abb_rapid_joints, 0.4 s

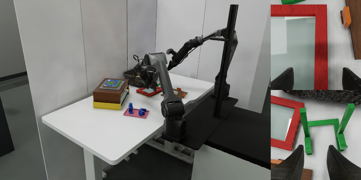R joints 14 82 -49 -5 26 7, 351 -237 163, 56 10 -82, 18 -98 0, 28. L joints -31 130 -96 -39 47 90, 374 -58 56, -3 -59 -81, -100 5 0, 55. Camera -441 1112 636, 59 -71 -38, -77 -64 1
T_ROB_R: MoveAbsJ [13.5,81.8,-48.7,-5.3,26.0,7.3], vmax, fine, tool0;
T_ROB_R: g_MoveTo 28.1;
T_ROB_L: MoveAbsJ [-31.0,130.1,-96.1,-39.4,47.0,89.8], vmax, fine, tool0;
T_ROB_L: g_MoveTo 55.0;

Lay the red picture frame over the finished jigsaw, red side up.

T_ROB_R: g_MoveTo 27.9;
T_ROB_L: MoveAbsJ [-32.0,131.1,-97.8,-38.8,46.9,88.4], vmax, fine, tool0;
T_ROB_L: g_MoveTo 40.1;
